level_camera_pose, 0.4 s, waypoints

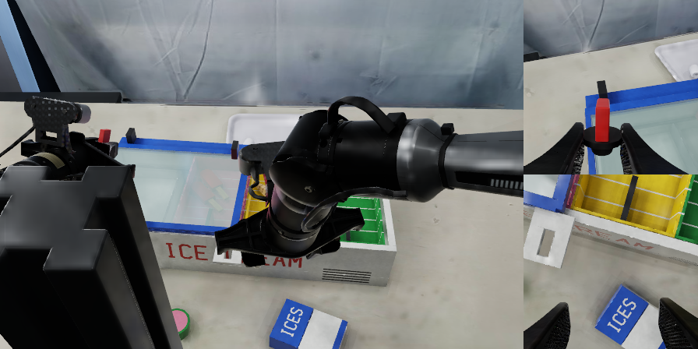R 25 450 364, -8 94 32, 98 1 22, 59. L -246 447 566, 19 40 90, 97 10 -24, 25. Camera 592, 0 66 75, 100 0 0
R506613341492594532598501522059 L439612392519540590597510476025

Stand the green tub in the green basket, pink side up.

R474632335496599511592500540060 L439612392519540590597510476014
